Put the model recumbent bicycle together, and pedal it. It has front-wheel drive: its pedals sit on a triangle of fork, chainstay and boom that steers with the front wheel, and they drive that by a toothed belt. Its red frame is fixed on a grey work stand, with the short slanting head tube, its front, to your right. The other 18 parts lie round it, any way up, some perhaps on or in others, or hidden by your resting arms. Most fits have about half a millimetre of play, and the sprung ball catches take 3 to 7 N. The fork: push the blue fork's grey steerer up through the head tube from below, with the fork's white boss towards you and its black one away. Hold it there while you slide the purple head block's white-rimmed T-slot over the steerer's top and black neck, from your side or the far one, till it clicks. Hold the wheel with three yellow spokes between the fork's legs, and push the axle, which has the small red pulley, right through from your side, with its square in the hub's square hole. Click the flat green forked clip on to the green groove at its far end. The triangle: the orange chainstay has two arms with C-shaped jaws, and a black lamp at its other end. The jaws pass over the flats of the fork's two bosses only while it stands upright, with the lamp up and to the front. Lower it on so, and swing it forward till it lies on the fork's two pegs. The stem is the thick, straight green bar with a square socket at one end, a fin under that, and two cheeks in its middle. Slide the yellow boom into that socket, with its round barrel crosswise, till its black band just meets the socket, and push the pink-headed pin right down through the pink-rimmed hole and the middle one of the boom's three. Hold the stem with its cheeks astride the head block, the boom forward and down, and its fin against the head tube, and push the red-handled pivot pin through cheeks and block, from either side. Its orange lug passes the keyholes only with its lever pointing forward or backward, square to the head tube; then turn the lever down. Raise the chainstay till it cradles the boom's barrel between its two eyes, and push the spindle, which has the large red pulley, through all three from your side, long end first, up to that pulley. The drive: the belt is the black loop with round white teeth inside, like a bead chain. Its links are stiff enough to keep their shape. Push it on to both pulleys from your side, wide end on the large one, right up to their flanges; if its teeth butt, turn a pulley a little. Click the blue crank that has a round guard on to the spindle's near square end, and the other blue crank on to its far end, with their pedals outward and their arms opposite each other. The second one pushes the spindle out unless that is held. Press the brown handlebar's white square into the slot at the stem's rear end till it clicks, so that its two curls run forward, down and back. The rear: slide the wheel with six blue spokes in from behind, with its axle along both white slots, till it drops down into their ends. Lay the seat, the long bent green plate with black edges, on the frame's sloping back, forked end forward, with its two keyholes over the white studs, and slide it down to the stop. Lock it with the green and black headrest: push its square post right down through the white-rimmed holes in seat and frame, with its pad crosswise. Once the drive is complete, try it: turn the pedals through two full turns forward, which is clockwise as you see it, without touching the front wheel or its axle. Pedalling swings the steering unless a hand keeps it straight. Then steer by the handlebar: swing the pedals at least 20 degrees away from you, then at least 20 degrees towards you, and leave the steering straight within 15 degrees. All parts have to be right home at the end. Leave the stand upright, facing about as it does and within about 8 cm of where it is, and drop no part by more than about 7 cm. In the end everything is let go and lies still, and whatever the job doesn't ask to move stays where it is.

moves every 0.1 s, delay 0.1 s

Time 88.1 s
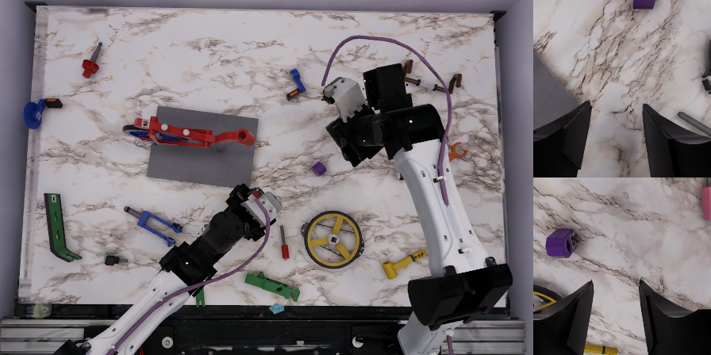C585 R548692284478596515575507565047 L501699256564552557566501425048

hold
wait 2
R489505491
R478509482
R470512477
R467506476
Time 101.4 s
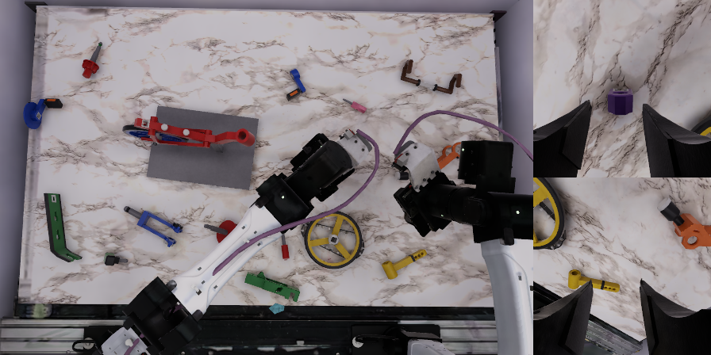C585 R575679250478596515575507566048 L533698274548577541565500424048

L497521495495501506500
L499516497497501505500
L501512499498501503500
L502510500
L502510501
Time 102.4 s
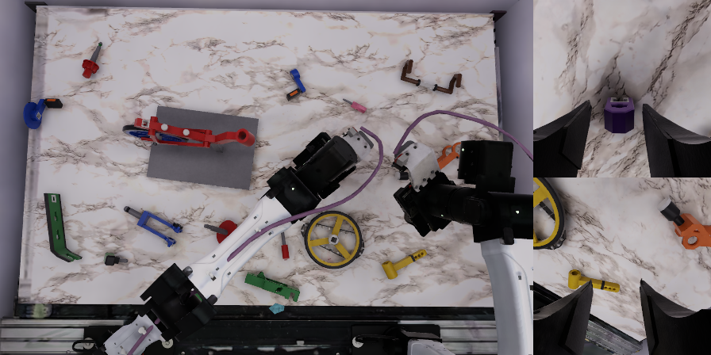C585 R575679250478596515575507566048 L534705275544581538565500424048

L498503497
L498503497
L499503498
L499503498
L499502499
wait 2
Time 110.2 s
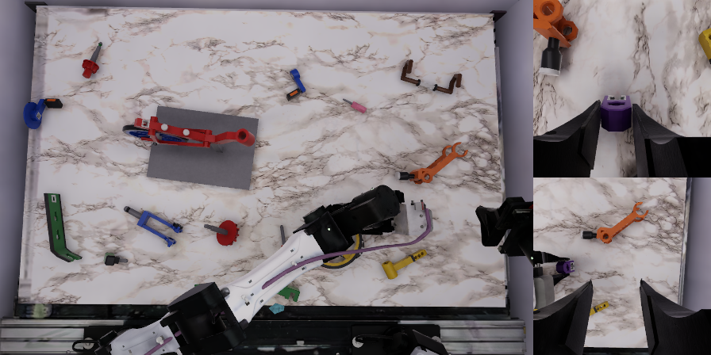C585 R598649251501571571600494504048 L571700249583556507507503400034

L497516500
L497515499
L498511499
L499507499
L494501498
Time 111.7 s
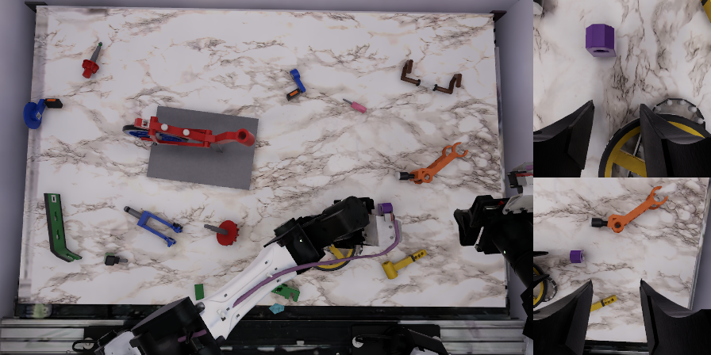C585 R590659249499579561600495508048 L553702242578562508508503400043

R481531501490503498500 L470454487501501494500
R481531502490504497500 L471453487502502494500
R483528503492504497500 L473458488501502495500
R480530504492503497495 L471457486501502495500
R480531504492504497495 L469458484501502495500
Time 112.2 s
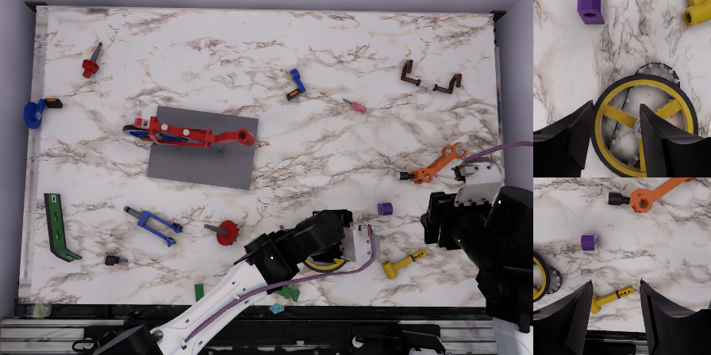C585 R582671247500587549599495509048 L542694238579561509508503400043

R482527505493503497500 L469465484500502496500
R480530505492503497500 L479471489500502497500
R482528505493503497500 L490477495500501497500
R481527505493503497500 L494485496
R487519504496503498500 L495489496
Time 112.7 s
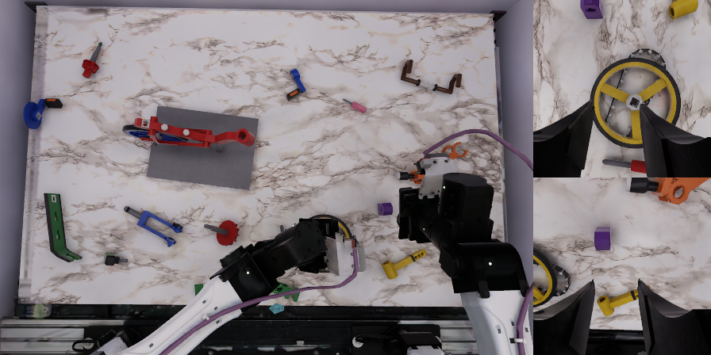C585 R573684247502594535599494510044 L535687235581558510508505400043

R489516504497503498500 L495488496
R491513504498503498500 L495487496
R490514504498502498500 L496487497
R490514503497501498500 L497488498
R492512503498502498500 L498493499
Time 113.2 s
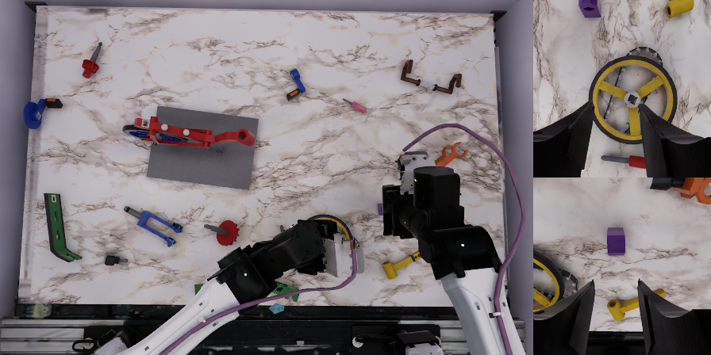C585 R570690246503596529599493509044 L534684234581558509508504400043

R493509504498501498500
R493509503 L500503499
R493509503499501498500 L501503500
R493508503499501498500 L501502500
R495507503 L501502500
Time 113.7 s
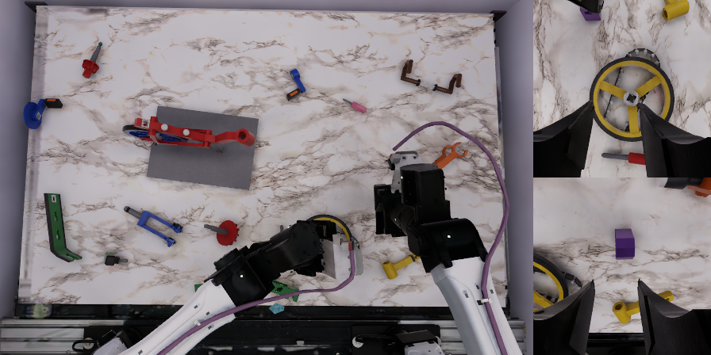C585 R567693246504596526599493509044 L534683234581557508507504400043

R497505503 L501502500
R499502503 L501502501
R499501503 L501502500
R499501503 L501502500
R499501503 L501502500
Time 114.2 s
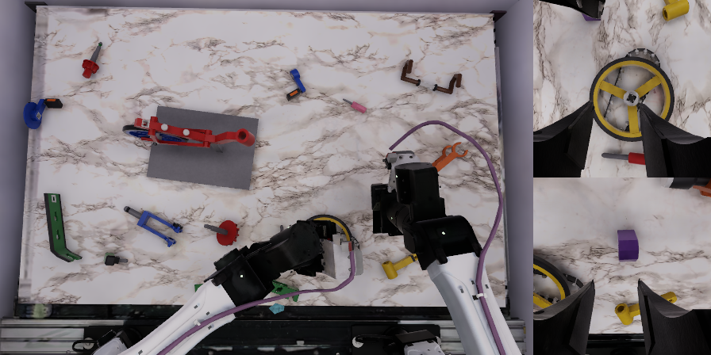C585 R567694247505597525599493509044 L534683234581557508507504400043

R499501502 L501502500
L500502501
hold
hold
hold
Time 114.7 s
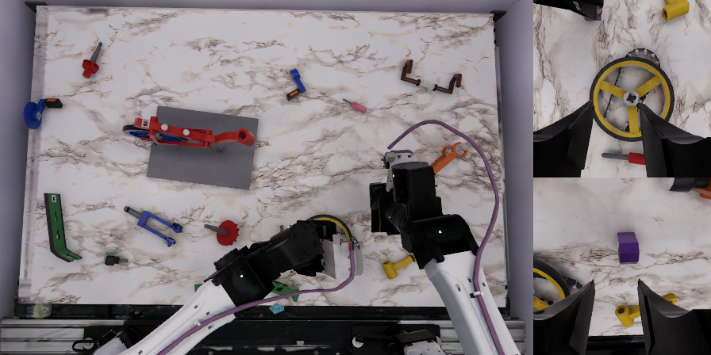C585 R567694247506596526599491508044 L534683234581558508507504400043

hold
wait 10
R503503503502500503500
R507507505503500506500
R510511507505500509500
R512514506505499511500
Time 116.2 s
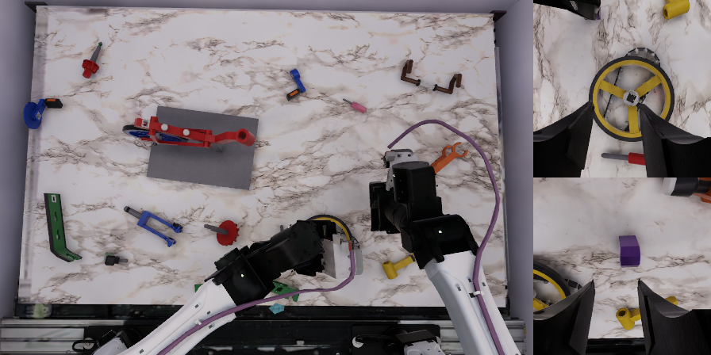C585 R567696248504596527600494507044 L534684234581558508507504400043

R508514507505498509500
R502512509505497507500
R498510509505497505500
R498511507503497504500
R500512505501498503500
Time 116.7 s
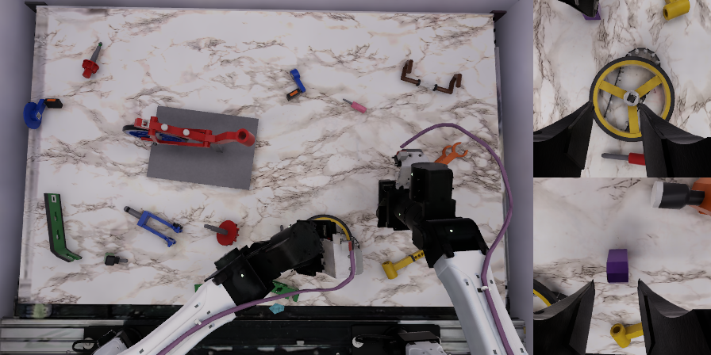C585 R570700250498595531600500506044 L534684234581558508507504400043

R501513503
R501513503
R501513502
R501511501
R501508500
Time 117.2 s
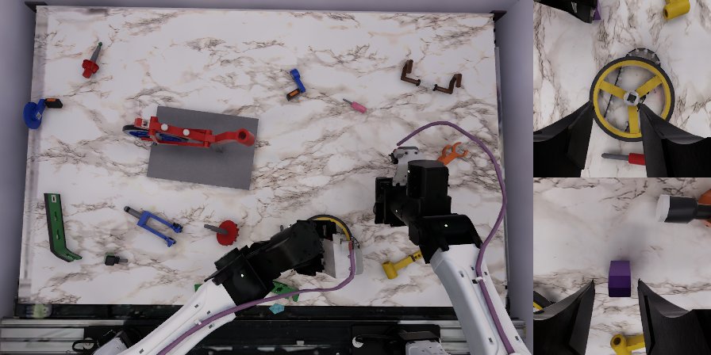C585 R569703252497595531600501507044 L534684234581558508507504400043

R501506499
R501504499
R502504498
R502505497
R501504497
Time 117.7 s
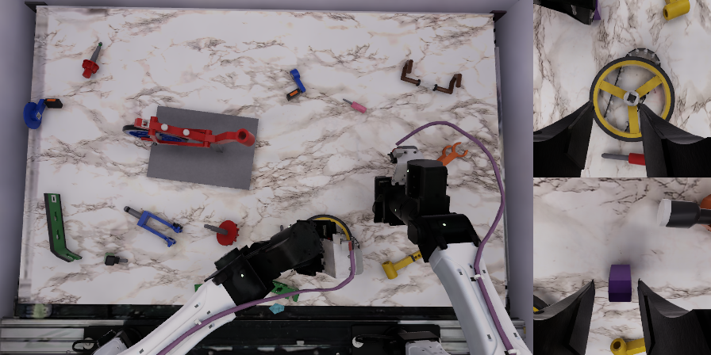C585 R569704252497595532600501508044 L534684234581558508507504400043

R501503498
hold
hold
R501500500500500500460
R501500500500500500460
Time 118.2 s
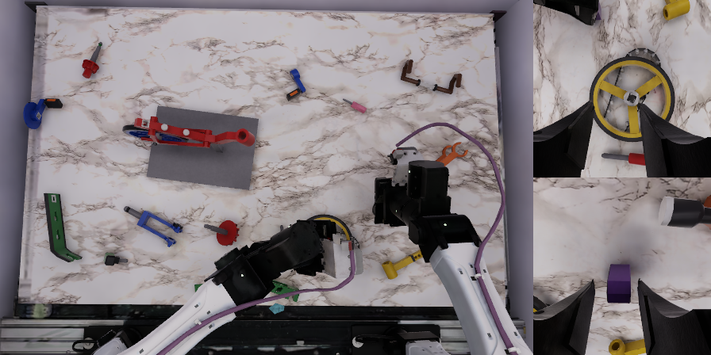C585 R569705252495595531600502508032 L534684234581558508507504400043

R501500500500500500468
R500500500500500500479
R500500500500500500479
R500500500500500500479
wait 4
R500489500 L487501493
R500478499 L474501486
R500471499 L465501482
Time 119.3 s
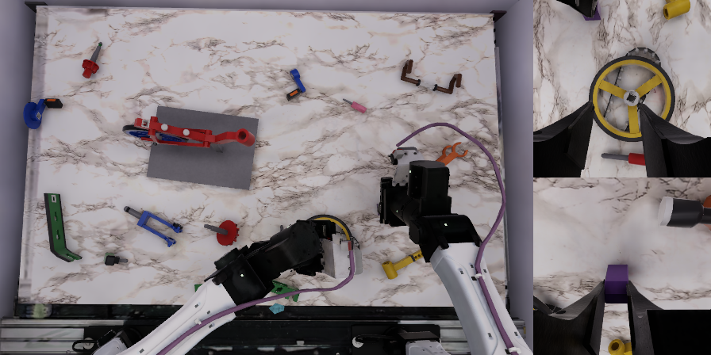C585 R570705251495595531600502508022 L531688232580560508508502400043

R496470501500505500490 L462488481
R492472503500510500490 L465477482503502495500
R489477501500513500490 L467479482503502495500
R487479500499517501490 L465485479502503496500
R484482500499518500490 L463490477502504497500
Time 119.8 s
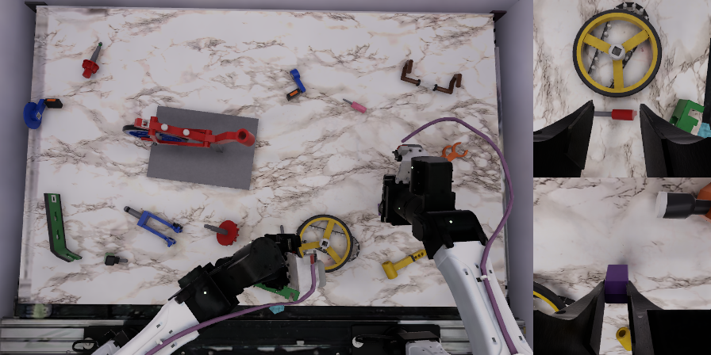C585 R568700251496596528600504501022 L516686226580560509511502401043

R486482501499518500490 L464493477502504498500
R484483502498521500490 L476492483502504498500
R482484502497524500490 L489492488502504499500
R480485502497526500490 L496496492501504500500
R478486501497527499490 L497499493500504500500
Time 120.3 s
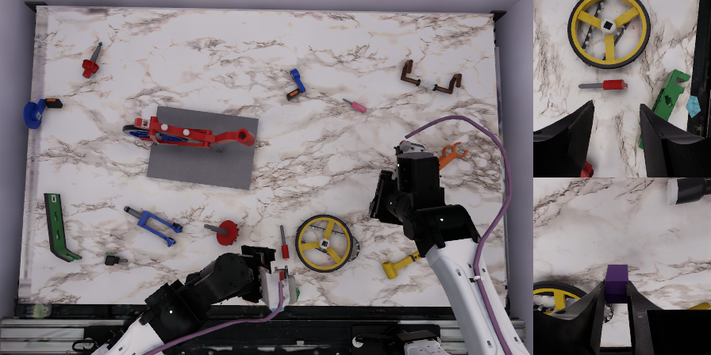C585 R561696253500596526598506480022 L507685222581558510511503401043

R479487500498528499490 L497499493500504500500
R480487501498529499490 L497499493500504500500
R481488501498529499490 L498499494500503500500
R481488502499530498490 L498498496
R481489502499529497490 L499497498
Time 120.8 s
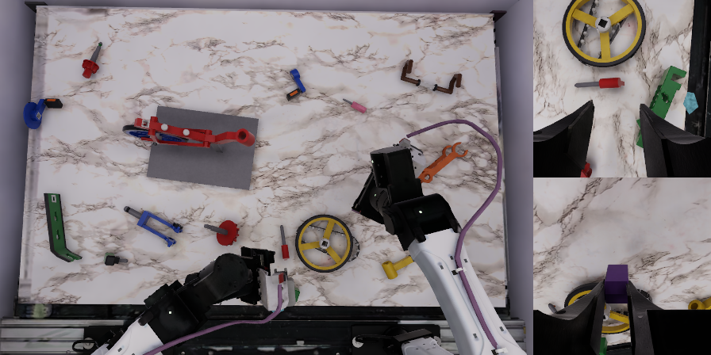C585 R553694254506597522588506452022 L506685221581558508508503400043

R481490502499529497490
R483492503500529496490
R484494503500530495490
R486496503501529494490
R486497503501529493490
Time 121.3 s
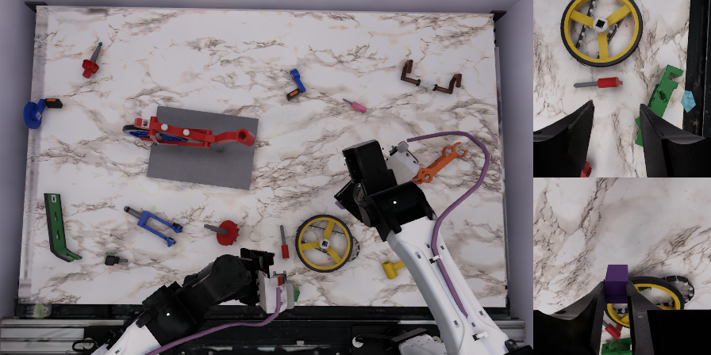C585 R544694256513597518570504429022 L506684220581558507507503400043

R488498504502529492490
R489499505502529491490
R491499505503527491490
R494499503503524490490
R497498502503520490490
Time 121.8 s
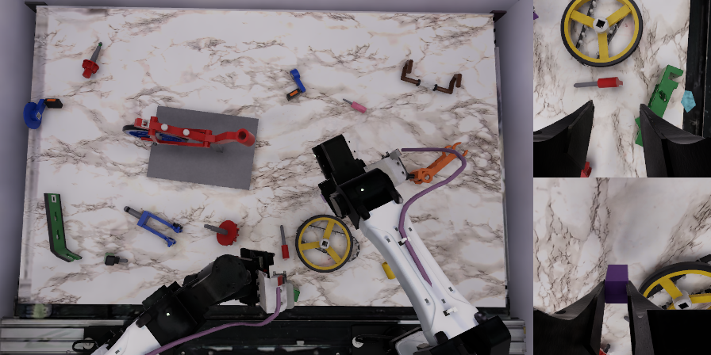C585 R538697259522597514546502411022 L506684220581558507507503400043

R500495500503515491490
R501495500503512492490
R502496499503512491490
R500496501503512491490
R499498501503512490490
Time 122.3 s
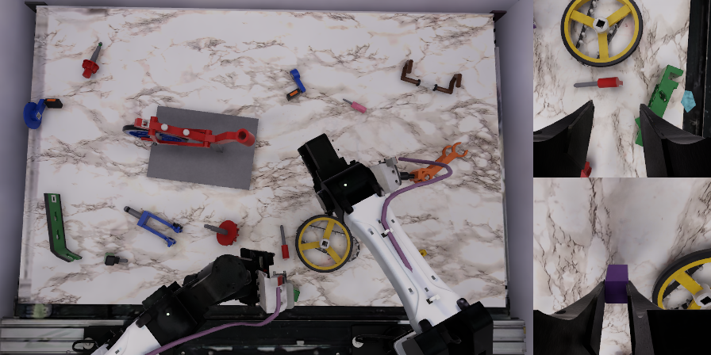C585 R536699260528595512532502405022 L506684220581558507507503400043

R500496500502509491490
R503494498502507492490
R505491497502504493490
R506490497501502494490
R506490496501501494490
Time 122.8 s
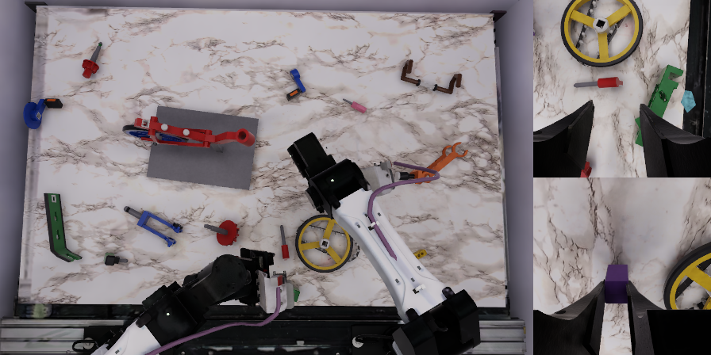C585 R535700261532594511525503403022 L506684220581558507507503400043

R505490496501501494490
R505492496501501495490
R503493497500500496490
R503496498
R502497499
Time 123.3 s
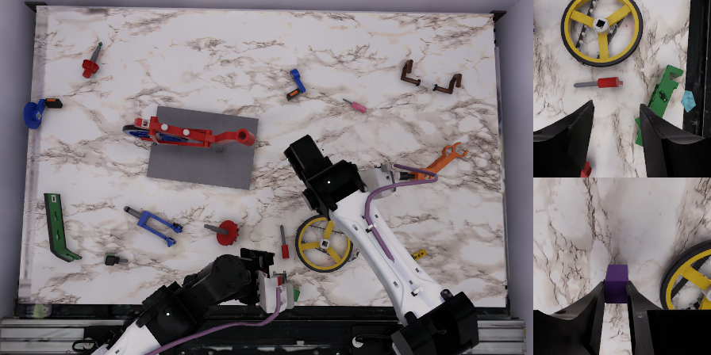C585 R536698260537592511525502403022 L506684220581558507507503400043

hold
hold
hold
hold
R499507500 L503502505500493500500
R499514500501500500490 L506504509501487499500
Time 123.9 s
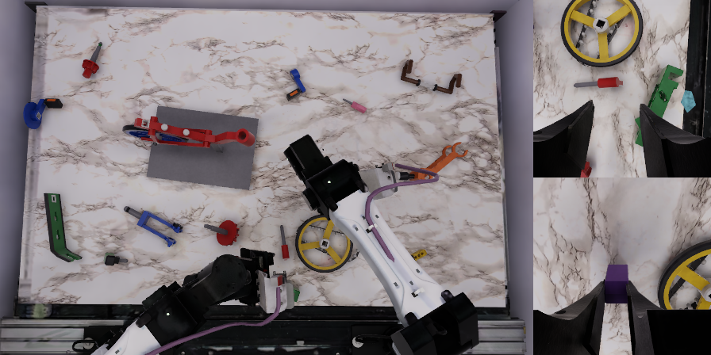C585 R536698260537592511525501403022 L506684220581558508508503400043

R499518500 L508506512501480498500
R499521501 L510509513500477498500
R498519502 L509511513500475498506
R498517503 L510510517500474497506
R498514502 L508509517500473497505
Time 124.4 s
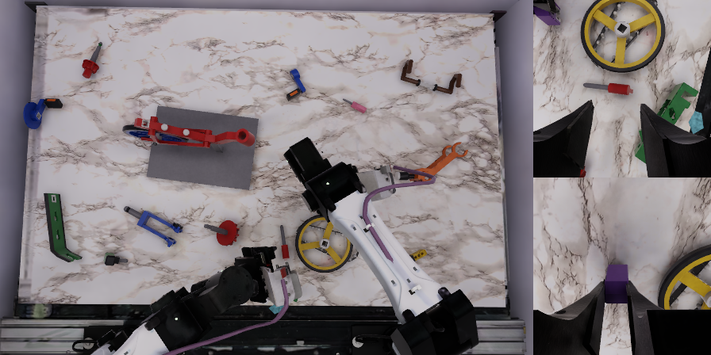C585 R536701260537592511525502403022 L509686224578556528531504405048

R498512502 L508508518500472496500
R499511501500500499516 L508508518501472496500
R499511501500500499516 L508507518501471496500
R496502499500500499515 L507507518501471496500
R493493497 L507504518502471496500
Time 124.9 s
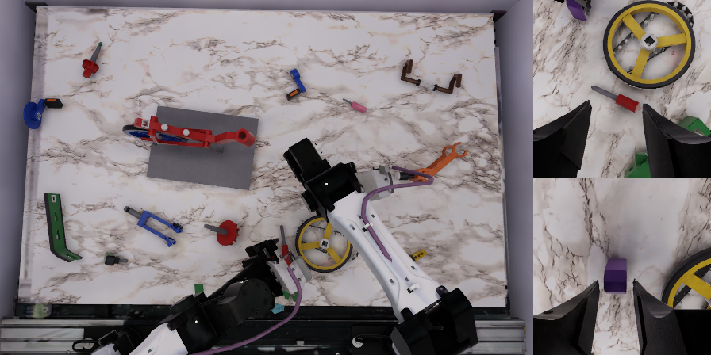C585 R536702260537592512525503403037 L512691228567556549557503418049

R494476495501500500500 L509499519503472494500
R496461494502499501500 L512494520503472493500
R500462495 L511491518504478493500
R514458496506499504500 L510492516503479494500
R525455497510498506500 L508494514503480495500
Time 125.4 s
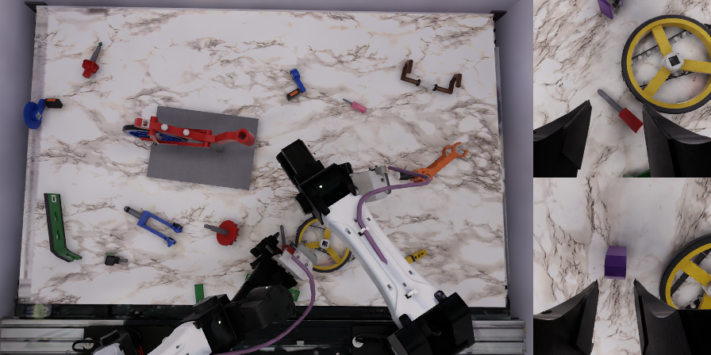C585 R534697259537592513526503403037 L514693233553554565577502436049

R532455497512497507500 L508495513503481496500
R538456501514496507500 L507498511502481497500
R538460505514496507500 L504501511502481498500
R535466505513495507500 L503502510502481498500
R534466505513494507500 L503503509502481499500
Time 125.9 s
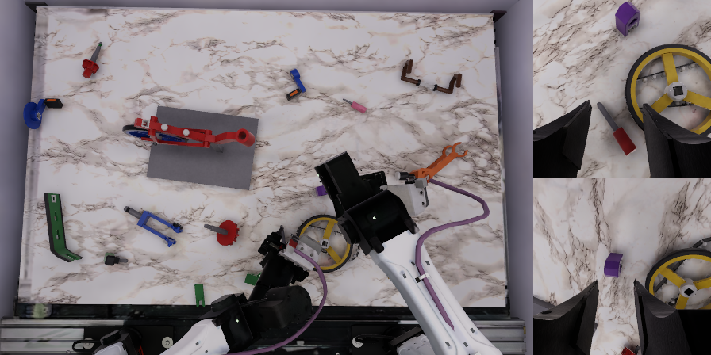C585 R547683257531592526526518405037 L517693237542551575588499452049

R533465504514493508500 L503503509502480499500
R530466504514492508500 L502502508502481499500
R529465503514491509500 L501502508502481499500
R528464504514491509500 L499503507501482500500
R526466503513490509500 L499503507501483501500
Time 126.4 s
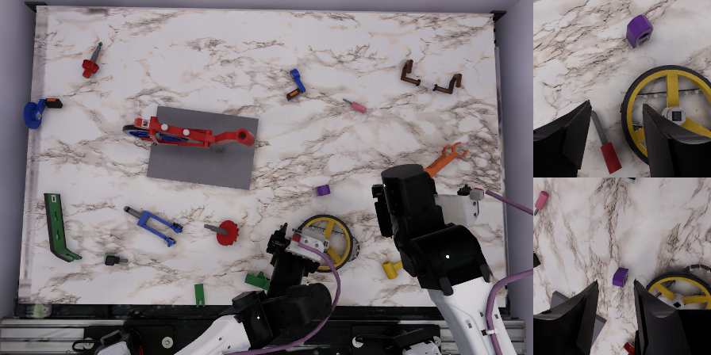C585 R561671256524588540527533410037 L519695240528550582595496470049

R526465503514490509500 L499503506502484501500
R525465503515489509500 L498504505502484502500
R524466503515489508500 L497504503502485502500
R524464504516488508500 L497503503502486502500
R523462504516487508500 L496503503502486502500
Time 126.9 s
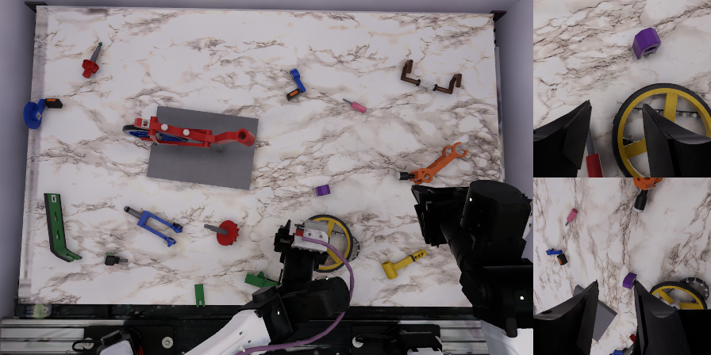C585 R575661255517584551525546415037 L521696243516550585599494485049

R522462505516487508500 L496503503502487503500
R520460506517487507500 L496503503502488503500
R516456507519487506500 L495503501502490504500
R512456508519488505500 L494502501503491504500
R509459507518488503500 L495501500503492504500
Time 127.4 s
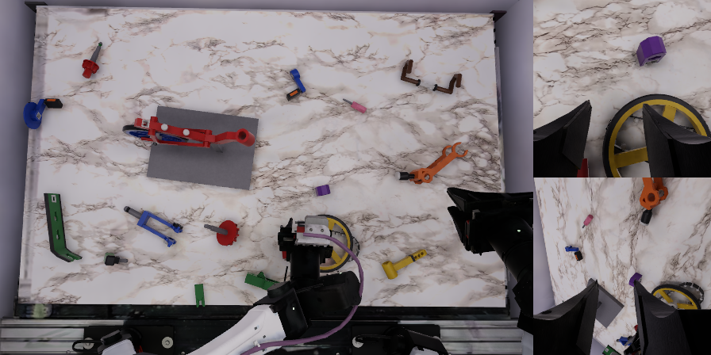C585 R587655254507581558523556420037 L522697244507550586600492496049

R506462507517489502500 L495500500503493504500
R503467507515490501500 L495500499503495504500
R500472507513492500500 L496500500503493504500
R497475507512493500500 L497501502503490504500
R497477507511494499500 L499501503503488504500
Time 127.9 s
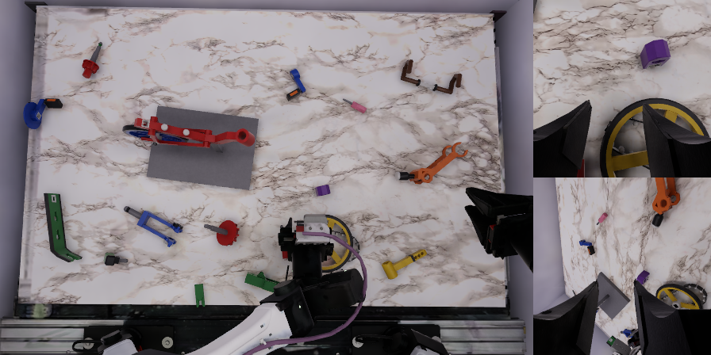C585 R589650254502577564524561425037 L523697245502550586600491503049

R498478506510494499500 L497503503503487504500
R499478506510495498500 L493503502503487505500
R499478506510495498500 L492503502503488505500
R500480506509496498500 L492502502503488506500
R499485505507497499500 L492502502503488506500
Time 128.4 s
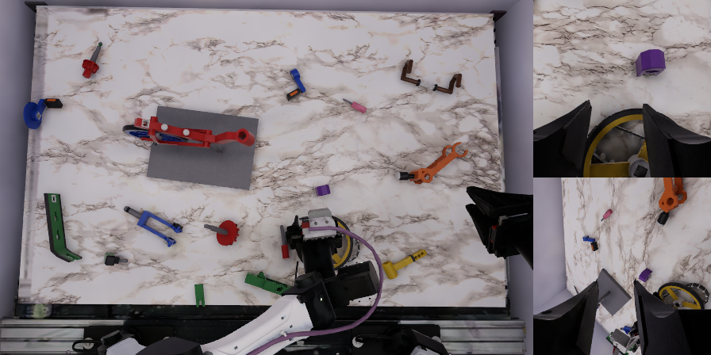C585 R589648255500575566526564428037 L525699247493551586598489515049

R500490503505498499500 L490500501503490506500
R500496502 L488500500503493507500
L486499499503496508500
L489497500504497507500
R500502500 L491497501504498507500
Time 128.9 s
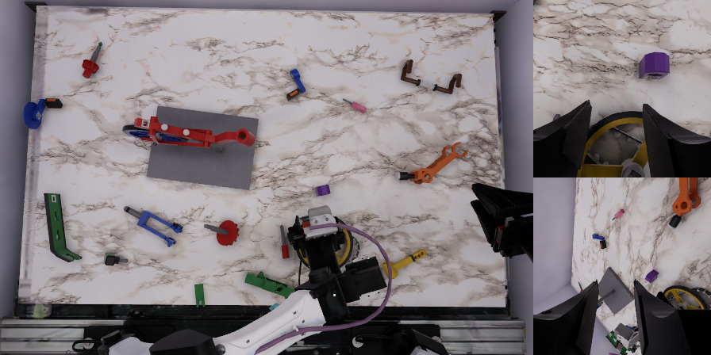C585 R589644256499570571529568433037 L525699247486552584597489523049

R500502499 L492497501504498506500
R501502499 L493497500504499506500
R500502499 L495498500503500504500
R500502499 L498498499502500503500
R500502499
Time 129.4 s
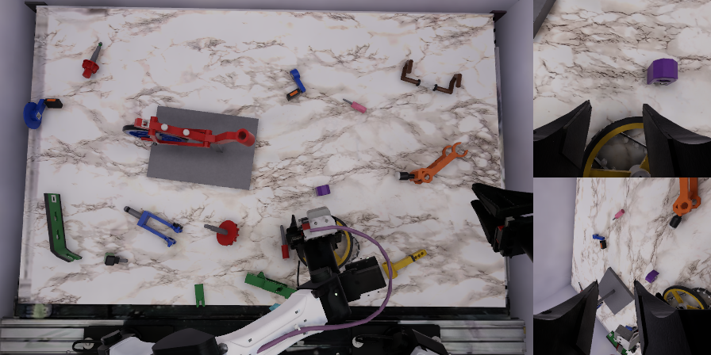C585 R589644256499570571529568433037 L523699248482548586597493524049

R500502499
R500502499
R500502499
R500502499
R500502499
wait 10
L507503505501500500500
L514506510502500500500
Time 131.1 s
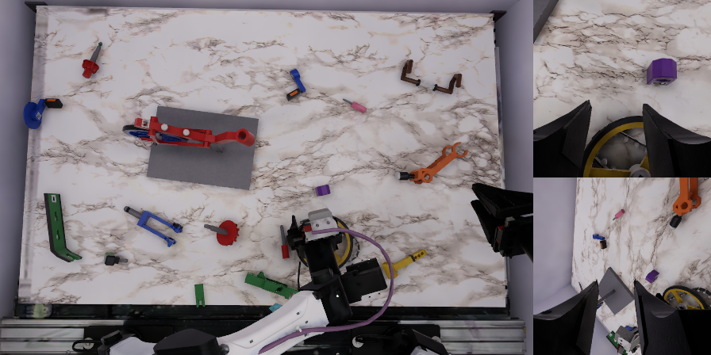C585 R589644256499570571529568433037 L523698248481547586597494524049

L520507515504500501500
L520507518505500502500
L518504520506500503500
L517500520507500504500
L510497517507499504500
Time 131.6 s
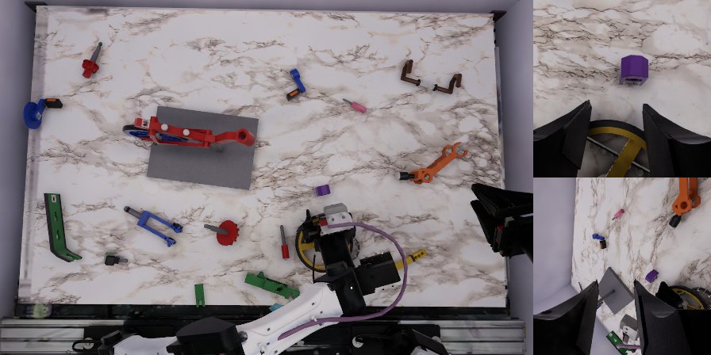C585 R589645256499571571529568433037 L534702252483544588597491523049

L502498518505499504500
L494500518504499505500
L493501520503499505500
L495502520504499504500
L496502516503500503500
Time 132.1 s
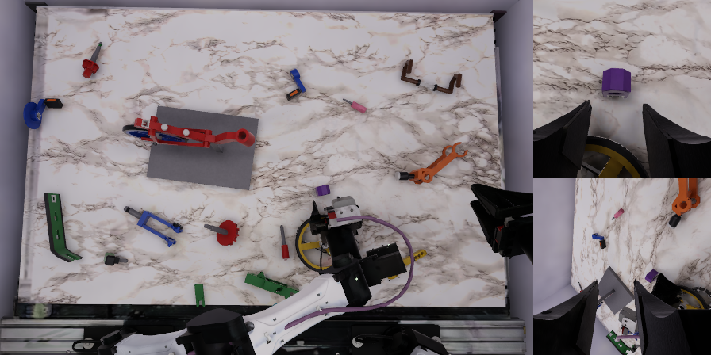C585 R589645256499571571529568432037 L535704257482542589597493523049

L498500514503500502500
L498498513503500501500
L496500514503500502500
L494502515503499502500
L494502512502499502500
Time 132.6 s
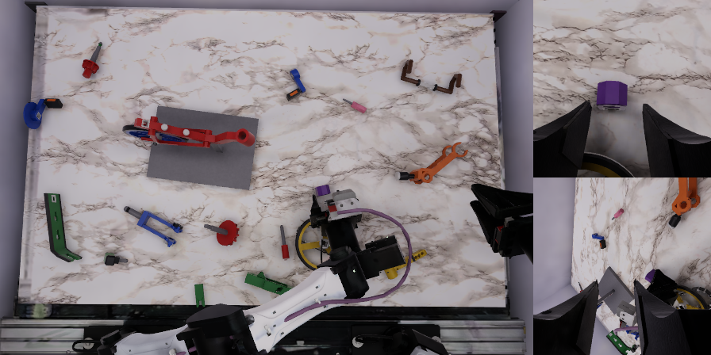C585 R589645256499571571529568432037 L536704260482541590597492523049

L493503509502499503500
L494504505501500503500
L495504504501500503500
L494504504501500503500
L493504503501499503500
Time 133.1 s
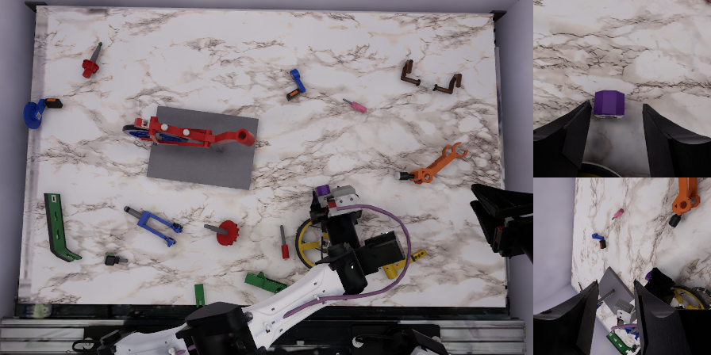C585 R589645256499571571529568432037 L536704261483540590597491523049

L493504503501499503500
L495501503
L497500502
L498500501
hold
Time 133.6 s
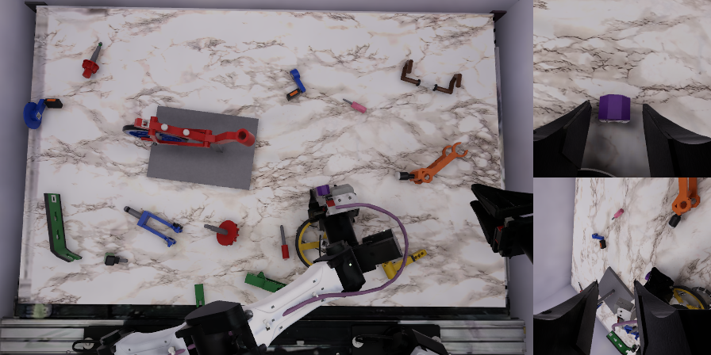C585 R589645256499571571529568432037 L534704262481539590597493523049

hold
L500501500500500500460
L501500500500500500460
L501500500500500500463
L501501499499501500473
